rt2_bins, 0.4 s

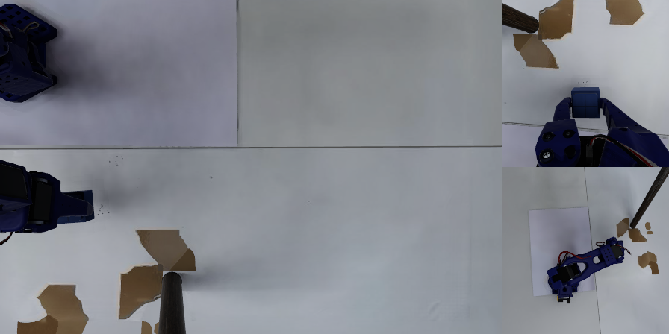R 80 -166 65, 10 -23 -97, -99 -13 -7, 30. Camera 262 -97 419, 0 -3 -100, 100 8 -1

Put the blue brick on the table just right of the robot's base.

0 93 129 105 129 128 74 218
